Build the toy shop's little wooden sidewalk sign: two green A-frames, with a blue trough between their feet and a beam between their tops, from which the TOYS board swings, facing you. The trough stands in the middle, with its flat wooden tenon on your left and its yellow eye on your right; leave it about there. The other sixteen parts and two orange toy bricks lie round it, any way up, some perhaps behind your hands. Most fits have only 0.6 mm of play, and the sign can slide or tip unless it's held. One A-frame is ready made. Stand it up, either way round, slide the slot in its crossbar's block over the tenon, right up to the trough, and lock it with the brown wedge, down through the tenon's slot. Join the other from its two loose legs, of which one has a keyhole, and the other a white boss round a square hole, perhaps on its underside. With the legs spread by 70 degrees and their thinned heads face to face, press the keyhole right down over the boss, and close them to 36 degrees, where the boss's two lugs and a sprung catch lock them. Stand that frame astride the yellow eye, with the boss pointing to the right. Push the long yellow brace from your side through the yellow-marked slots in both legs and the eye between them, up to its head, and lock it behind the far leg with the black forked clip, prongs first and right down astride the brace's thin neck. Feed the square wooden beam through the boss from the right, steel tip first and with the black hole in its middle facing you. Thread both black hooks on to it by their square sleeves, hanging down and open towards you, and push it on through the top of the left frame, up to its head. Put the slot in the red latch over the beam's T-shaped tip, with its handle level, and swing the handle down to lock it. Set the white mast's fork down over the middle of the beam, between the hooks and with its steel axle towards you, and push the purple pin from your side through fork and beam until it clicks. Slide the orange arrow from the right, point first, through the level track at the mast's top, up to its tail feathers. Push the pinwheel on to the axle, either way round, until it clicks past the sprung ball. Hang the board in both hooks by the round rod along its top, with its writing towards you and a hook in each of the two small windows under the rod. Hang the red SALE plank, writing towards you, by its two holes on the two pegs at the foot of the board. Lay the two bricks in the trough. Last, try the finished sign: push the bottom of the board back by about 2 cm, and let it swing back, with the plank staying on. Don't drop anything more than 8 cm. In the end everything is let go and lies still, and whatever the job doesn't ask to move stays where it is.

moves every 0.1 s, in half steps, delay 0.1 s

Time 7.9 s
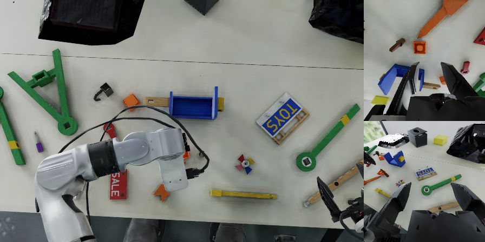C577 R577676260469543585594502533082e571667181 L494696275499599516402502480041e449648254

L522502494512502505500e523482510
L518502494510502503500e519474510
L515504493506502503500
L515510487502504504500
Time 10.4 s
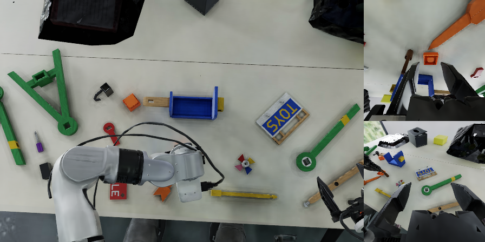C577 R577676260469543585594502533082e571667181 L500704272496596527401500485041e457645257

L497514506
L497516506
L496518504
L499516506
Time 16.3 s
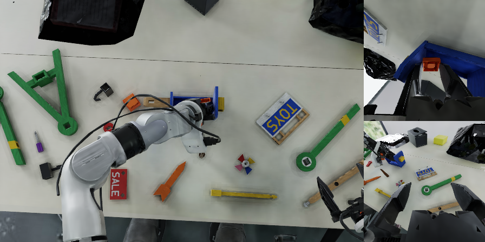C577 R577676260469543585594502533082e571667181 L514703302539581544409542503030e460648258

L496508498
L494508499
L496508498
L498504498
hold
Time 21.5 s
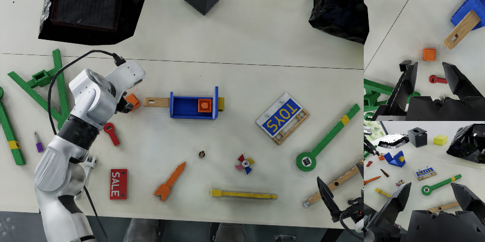C577 R577676260469543585594502533082e571667181 L465697303519597515562500422047e448648254

hold
hold
hold
hold
hold
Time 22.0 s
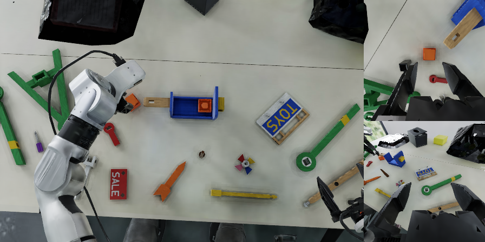C577 R577676260469543585594502533082e571667181 L465698303519597515562500422047e448648254

L507512505
L511526509500502500500
L509536509
L501536506
L494532505
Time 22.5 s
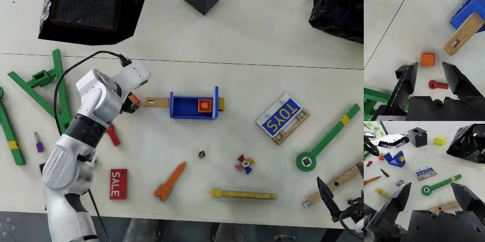C577 R577676260469543585594502533082e571667181 L468702304520597514561499421047e451650255

L496518504
L496516502
L496518502
L498520500
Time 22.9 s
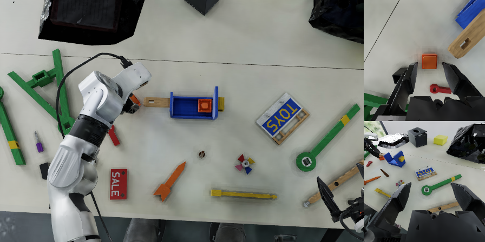C577 R577676260469543585594502533082e571667181 L468705305520597515561500421047e452651255

L498520500
L496520500
L498516500
L494512501
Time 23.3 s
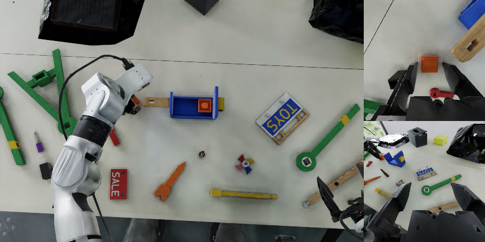C577 R577676260469543585594502533082e571667181 L468708305520597515561500421047e454653255

L494506501
L496506498
L496504498
L498504498
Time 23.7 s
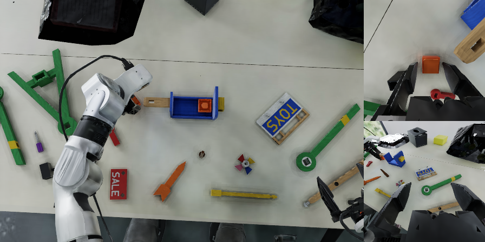C577 R577676260469543585594502533082e571667181 L468708305520597515561500421047e454653255

hold
hold
L498502498500502500460
L500502500500502500460
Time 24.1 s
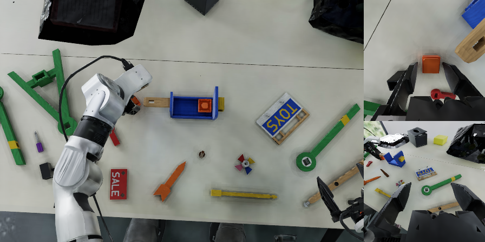C577 R577676260469543585594502533082e571667181 L467709305519597515561500421041e454653255

L500500500500502500464
L498500500500500500469
L498498500500500500469
L498498500500498500469
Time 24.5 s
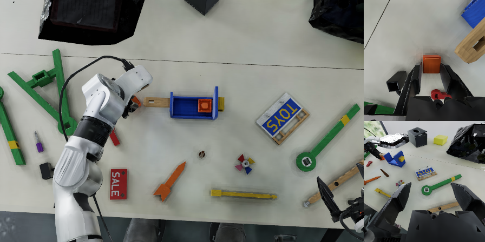C577 R577676260469543585594502533082e571667181 L468709305519597515561500420031e454653255

hold
hold
hold
hold
hold
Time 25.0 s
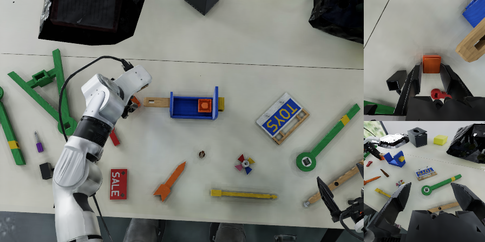C577 R577676260469543585594502533082e571667182 L467709305519597515561500421031e454653255

hold
R461504513499478512466 L500472500
R422506527498458524466 L498446498
R392508532495442533479 L491440491503516494490
R384512524491438533500 L490450481505534488490
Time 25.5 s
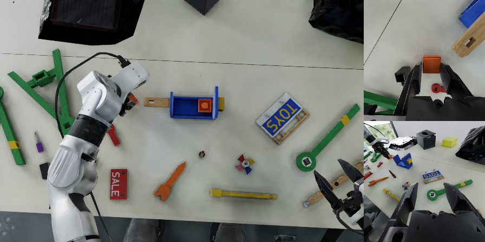C577 R569676263453539579588509547050e573668186 L466703305519597516561501421031e451651255

R379512513489438531500 L493464468509552483490
R376510505487438531500 L502472456510562481490
R377506495484436527500 L515476444508566481490
R378506487482434524500 L529474439508568479490
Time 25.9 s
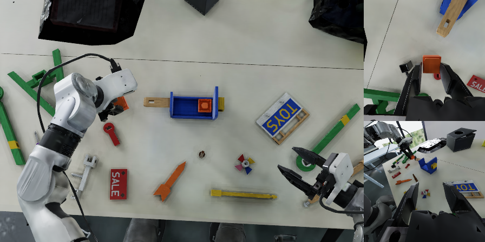C577 R549676266422531554562525575048e575668197 L462697300530595513538501407031e440648249

R391506473478434520500 L542478434508568479490
R401506465475434516500 L546480430508566477490
R416506457469436511500 L556480427508566475490
R426508452466436505500 L560480426508566475490
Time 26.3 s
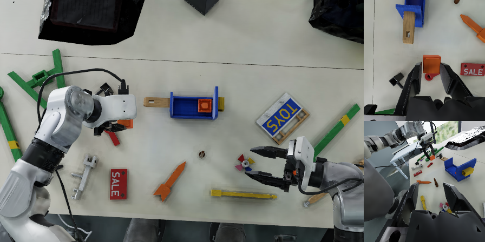C577 R531675263404525516525539589048e575668210 L468695288543590501500502400031e433648244

R435516443464438497500 L562480428510564473490
R436520439461440491500e489474563 L560480428510562471490
R460516457473462490500e498474540 L556480431511558467490
R482508475484482495500 L554480433511556465490
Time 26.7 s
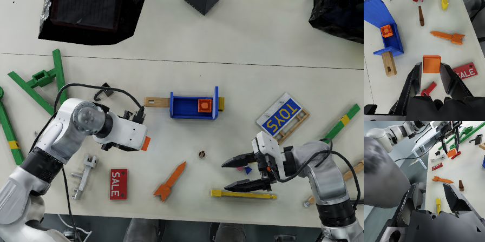C577 R519677255406526477495555584048e573666221 L478693276553583487463509407031e431650241

R493502493494496501500 L553478437515554461490
R496496500 L555476443514552457490
R498496502 L564476446514550453490
R498496502e508480503 L570476452514546449490
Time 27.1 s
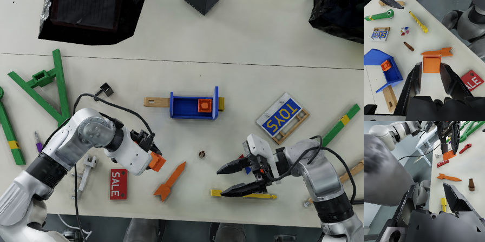C577 R518678253408526471492559580048e574664223 L487691265564572473439525425031e431654240

Re510478503 L577474457511542447490
L585472458509538445490e540538523
L585470458505532447490e546536522
L579470457502530452490
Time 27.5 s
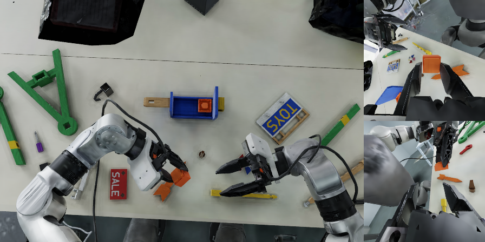C577 R517678253408525471491559580048e575662223 L501687257574554459433549444031e437661243

L557474467499520464490
L536482481500512476490
Re506486501 L514490495499504488490
Re506486501 L508494497499502494490
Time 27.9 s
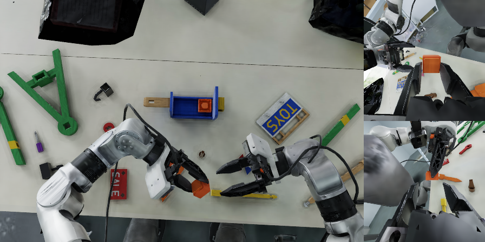C577 R518678253408526471491559581048e575662223 L511683252577540450437562453031e443665245

L504496500
L504494498
L504494498
L504494498
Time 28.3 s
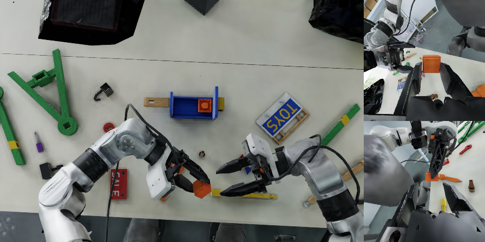C577 R518678253408525471491559581048e575660224 L511683251577540450437562453031e444665245

L502494500
L502496500
L502496500
hold
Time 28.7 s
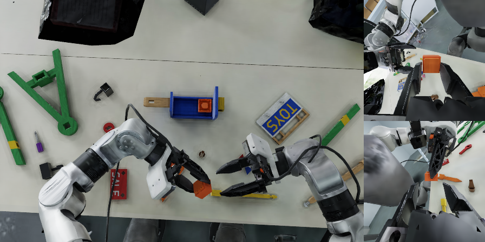C577 R518678253408525471491559580048e575660223 L511683251577539449438563453031e444665245

hold
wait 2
R488506497
R476510496
R465512491500500498500
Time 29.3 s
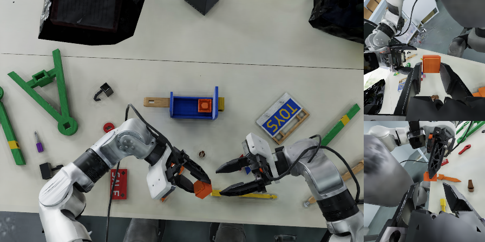C577 R517678253408526472492558581048e575660224 L511683251577538449438563453031e444665245

R467512489
R473510488
R483506491
R485504491
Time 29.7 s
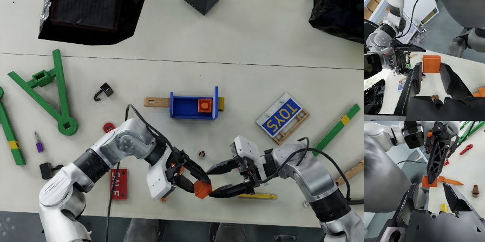C577 R512680252408527473493558581048e574662224 L511683251577538449438563453031e444665245

R485504491
R483506489
R483506489
R481506490
